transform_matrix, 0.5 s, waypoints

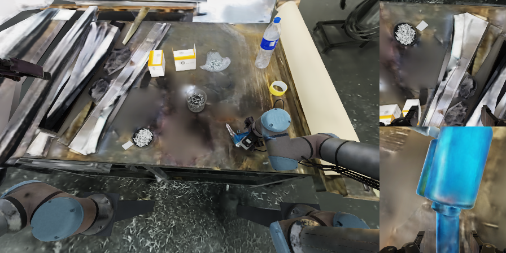R 385 -253 41, 24 -6 -97, -92 -31 -21, 66. L 373 499 433, 46 0 -89, -2 100 -1, 88. Camera 71 23 760, 44 4 -90, 5 -100 -2
right matrix: 0.291 -0.925 0.245 0.385 -0.947 -0.314 -0.062 -0.253 0.134 -0.214 -0.968 0.041; gripper: 0.066
left matrix: -0.886 -0.016 0.463 0.373 -0.019 1.000 -0.003 0.499 -0.463 -0.011 -0.886 0.433; gripper: 0.088

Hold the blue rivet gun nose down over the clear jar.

right matrix: 0.291 -0.925 0.244 0.389 -0.947 -0.314 -0.061 -0.254 0.133 -0.214 -0.968 0.027
